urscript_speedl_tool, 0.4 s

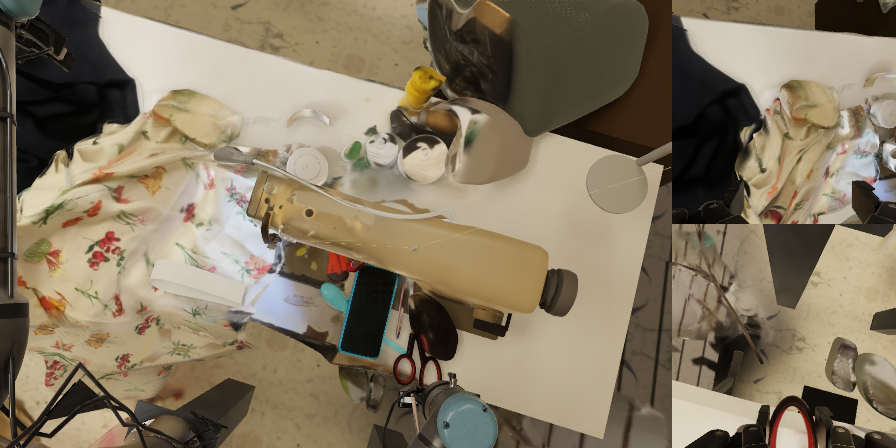R 173 1071 -147, 0 100 0, -100 0 5, 40. L -421 789 362, 26 95 -17, 91 -30 -28, 88. Camera 1088, 0 99 15, 100 0 0

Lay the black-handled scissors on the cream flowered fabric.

speedl(in_tool([0.077, -0.005, -0.020, 0.00, 0.00, -0.07]), a=5) # right
rq_move(254) # right
speedl(in_tool([0.000, 0.001, 0.000, 0.00, 0.00, 0.00]), a=5) # left
rq_move(0) # left
